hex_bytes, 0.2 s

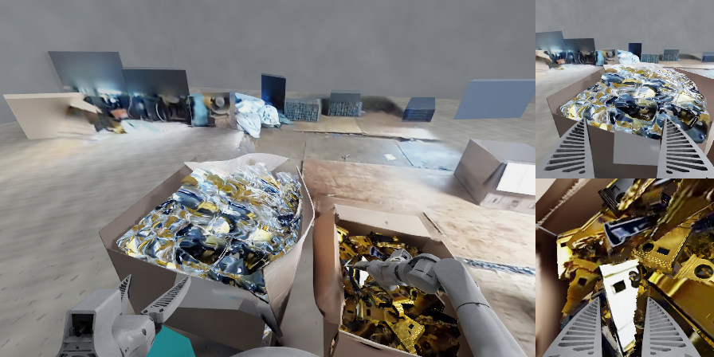R 395 776 565, -11 81 57, 69 47 -54, 73. L -241 443 303, -2 35 94, 100 1 1, 119. Base. Camera 1073, 0 50 86, 100 -1 0

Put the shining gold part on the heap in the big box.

8087F6837800800800647800800800800800800022800800800
